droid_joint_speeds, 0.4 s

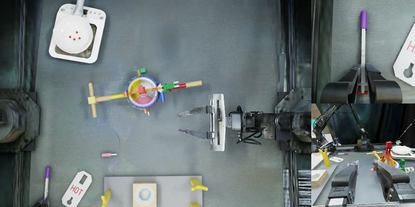R joints 0 15 65 1 -89 0, -6 -63 146, -1 99 13, 100 1 -1, 30. L joints -72 21 21 10 76 14, -247 346 14, 50 -1 -86, -3 -100 0, 5. Camera 0 7 849, 7 0 -100, 0 -100 0

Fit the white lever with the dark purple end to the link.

[0.00, 0.00, 0.00, 0.00, 0.00, 0.00, 0.51, 0.01, -0.07, -0.03, -0.01, 0.10, 0.03, 1.00]
